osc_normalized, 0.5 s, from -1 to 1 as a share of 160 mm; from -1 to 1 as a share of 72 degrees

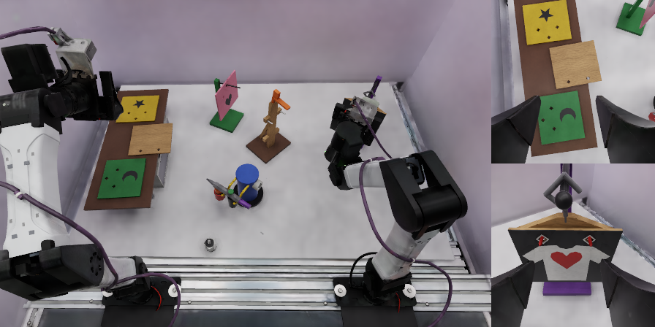R 455 -313 165, 84 -54 3, -54 -84 4, 74. L 348 352 339, 81 -7 -58, -8 -100 1, 64. Camera -133 7 827, 54 2 -84, 1 -100 -3

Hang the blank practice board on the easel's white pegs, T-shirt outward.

[0.111, 0.434, 0.335, -0.125, -0.010, 0.177, -0.48, 0.000, 0.000, 0.000, 0.000, 0.000, 0.000, -0.47]
